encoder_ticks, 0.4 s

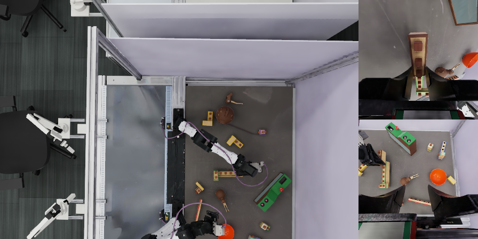R joints 25 45 59 -47 21 13, 239 -253 256, 85 1 -53, 2 -100 0, 68. L joints -33 122 97 -35 9 -39, 403 -5 66, 33 -40 -85, 0 -90 43, 31. Camera 56 289 2009, -3 2 -100, 100 1 -3
2338,2565,2714,1515,2287,2200,68,1675,3435,3148,1655,2153,1608,31

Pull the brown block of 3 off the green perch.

2338,2565,2714,1515,2287,2200,67,1706,3349,3054,1867,2301,1664,0
